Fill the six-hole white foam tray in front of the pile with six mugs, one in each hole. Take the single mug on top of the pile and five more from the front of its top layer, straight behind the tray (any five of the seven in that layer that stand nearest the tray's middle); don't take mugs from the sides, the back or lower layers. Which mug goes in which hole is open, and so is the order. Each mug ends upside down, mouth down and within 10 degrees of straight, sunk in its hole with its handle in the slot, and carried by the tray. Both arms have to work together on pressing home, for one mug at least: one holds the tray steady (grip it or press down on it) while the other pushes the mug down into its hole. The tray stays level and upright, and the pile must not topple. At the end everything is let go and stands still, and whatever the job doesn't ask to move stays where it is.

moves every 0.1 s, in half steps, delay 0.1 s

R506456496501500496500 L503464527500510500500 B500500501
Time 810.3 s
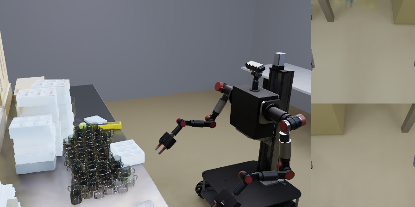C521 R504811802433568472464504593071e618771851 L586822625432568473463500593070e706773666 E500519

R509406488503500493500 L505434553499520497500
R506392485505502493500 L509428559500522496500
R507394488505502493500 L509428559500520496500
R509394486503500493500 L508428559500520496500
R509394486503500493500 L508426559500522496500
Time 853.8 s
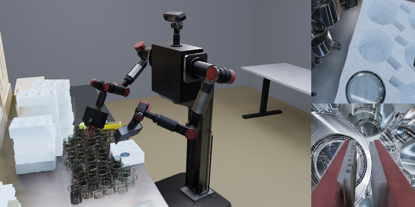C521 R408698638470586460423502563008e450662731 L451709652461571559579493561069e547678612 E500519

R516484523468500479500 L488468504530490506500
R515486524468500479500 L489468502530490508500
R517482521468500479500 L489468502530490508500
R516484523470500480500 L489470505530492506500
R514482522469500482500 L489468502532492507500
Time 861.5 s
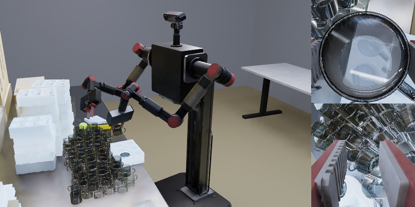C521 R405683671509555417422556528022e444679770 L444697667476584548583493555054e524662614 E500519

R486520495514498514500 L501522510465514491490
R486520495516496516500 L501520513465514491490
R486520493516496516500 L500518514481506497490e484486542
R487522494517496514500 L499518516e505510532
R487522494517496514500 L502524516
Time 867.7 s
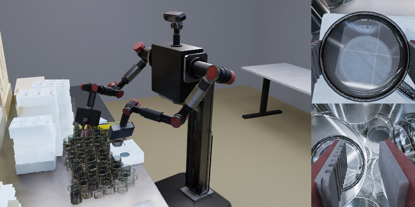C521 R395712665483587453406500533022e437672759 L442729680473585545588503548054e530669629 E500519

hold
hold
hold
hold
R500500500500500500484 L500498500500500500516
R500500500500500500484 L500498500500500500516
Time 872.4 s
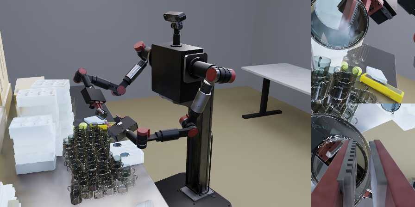C521 R425675667546569443549534580009e443661736 L438677657439484577578469555069e548680625 E500519

R521482502502524472500 L496474492520494506500
R519484501503524473500 L497474493518496505500
R519484501503524473500 L497476493518496505500
R522484500502524472500 L496474492520496506500
R522484500502522475500 L494472491520496506500
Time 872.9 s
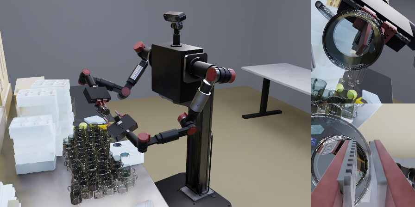C521 R430671667547558434573516566009e452664734 L437670655437467570577463552069e547679629 E500519

R521482502502522475500 L494470491520494506500
R519482501502524472500 L496470492519494508500
R512490501501514484500 L498484496509498504500
R504498501 L498496499
hold
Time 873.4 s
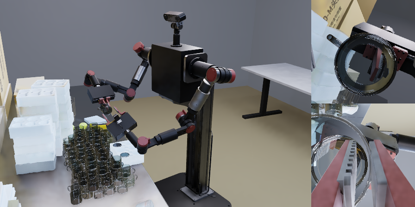C521 R434668668546550427585499552009e460666732 L436665653436455562577460549069e545678633 E500519

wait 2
R503496495 L497496505
R506490492 L493492510
R504490491 L494490513
R505490489 L495490511
R507490490 L495492511
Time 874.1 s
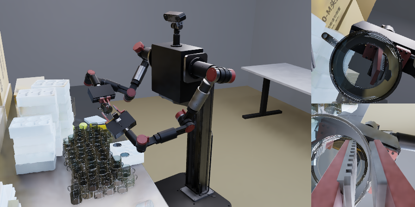C521 R435666666546550427585499552009e460665731 L435663655437454563577460549069e544678634 E500519

R506490492 L492492512502500501500
R502494494 L496494507
hold
hold
hold
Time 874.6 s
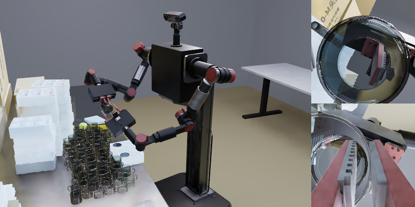C521 R436665665546550427585499552009e460664730 L434662657437454562578460549069e544677635 E500519

hold
L500500500500500500474
L500500500500498500474
L500500500500500500484
L500498500500500500490
L500500500500500500490
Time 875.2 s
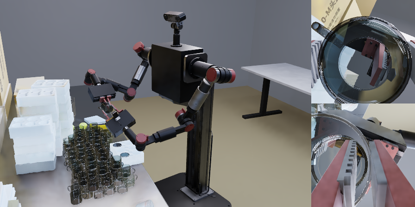C521 R436665665546550427585499552009e460664730 L434662657437454562577460549054e544677635 E500519

L502500501500500500490
hold
hold
hold
hold
R500498500500500500514
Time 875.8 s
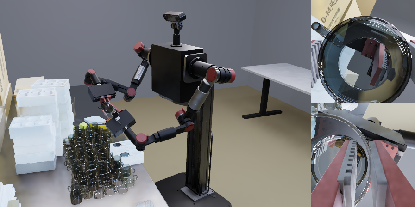C521 R436665665546550427585499553009e460664730 L434662657437454562577460549054e544677635 E500519

R499498502500500500514
R500500500500500500508
hold
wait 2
R495498511 L505500489
R488500521 L511500481
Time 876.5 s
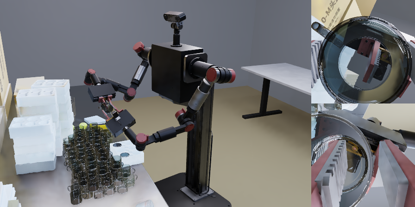C521 R436664665546550427585499553022e460664730 L434662657437454562577460549054e545678635 E500519

R485500519501492510500 L517506485489502495490
R483498515504486519500 L523510491478504493490
R482496512504484522500 L522514493474504492490
R482498512503484521500 L521518497474504492490
R482502512503484521500 L523520498474504492490
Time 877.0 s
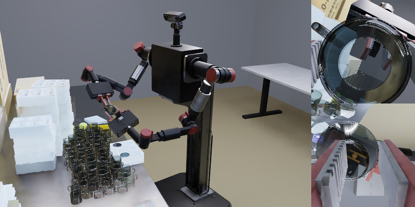C521 R433664669546557432578509561022e453662731 L439664654436467570577464553054e549680631 E500519

R483502510503484521500 L522520500475506490490
R482502509504484522500 L519522503475506490490
R482504509504484522500 L517522504474504492490
R482506509503484521500 L516522506474504492490
R481508507503484521500 L517522507474506492490
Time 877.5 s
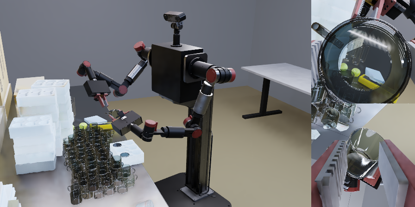C521 R428665671543568441564522573022e445660733 L444669654438490578576471557054e554683626 E500519

R482510505504486519500 L516524508474506492490
R482512505504486519500 L513524509474504492490
R483514503504484522500 L512522511474504492490
R484514502504484522500 L512522511475504490490
R487514501502486518500 L509524511478504493490
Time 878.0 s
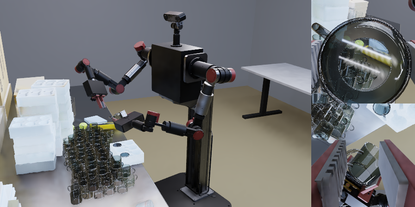C521 R424668673537578450546531583022e440658734 L448676657442515580577478560054e555683621 E500519

R486516500502488516500 L510524514482504495490
R487516498503490514500 L511522512484504494490
R489516498503490514500 L508522513484504494490
R489516498503490514500 L507522514482502495490
R488516497503490514500 L508520513482502495490
